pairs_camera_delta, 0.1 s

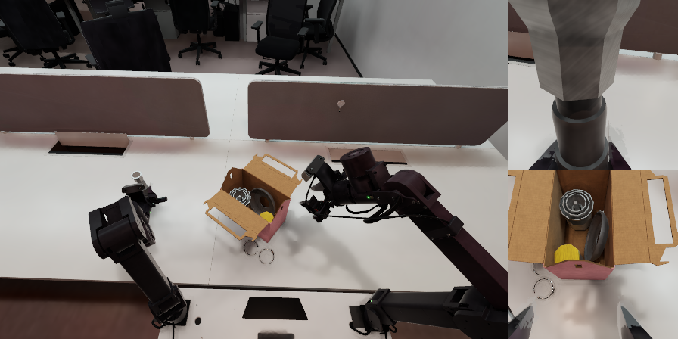R 152 73 616, -54 16 83, 61 -60 52, 60. L -429 79 885, -24 -63 74, 97 -17 17, 32. Camera 817, 2 -64 -77

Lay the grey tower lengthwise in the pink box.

R: position x=+0 y=+0 z=+0 grip=-1 | L: position x=+1 y=-6 z=-8 rotation rx=-0.4 ry=+0.1 rz=-0.1 grip=-11
